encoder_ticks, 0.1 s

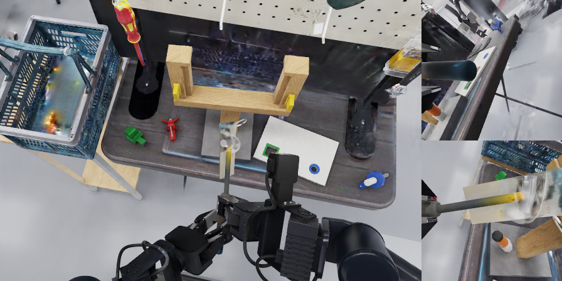R joints -33 -38 67 -113 -104 25 -44, 345 37 162, 32 55 -77, 28 -83 -48, 19. L joints 9 46 -51 -120 -115 4 -24, 314 39 140, 71 -54 -46, 22 78 -58, 41. Camera 231 46 857, 32 7 -94, 21 -98 0
1676,1610,2816,761,870,2330,1543,19,2149,2567,1470,684,738,2089,1773,41

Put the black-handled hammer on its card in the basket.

1676,1610,2816,761,870,2330,1543,7,2148,2567,1470,684,740,2089,1772,38
